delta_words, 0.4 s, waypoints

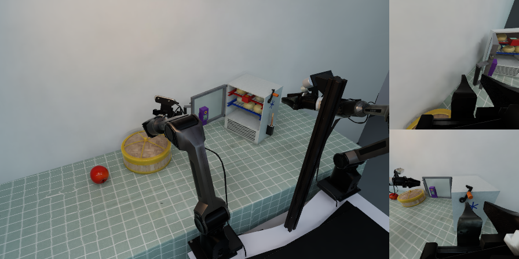R 398 572 1044, -72 18 67, 68 1 73, 36. L -83 632 1036, 34 23 91, 93 8 -37, 39. Camera 841, 0 58 82, 100 0 0

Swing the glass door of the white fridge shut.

R right 0 close 1 L right 19 down 21 near 6 tipnear 3 cw 7 tipright 4 open 1
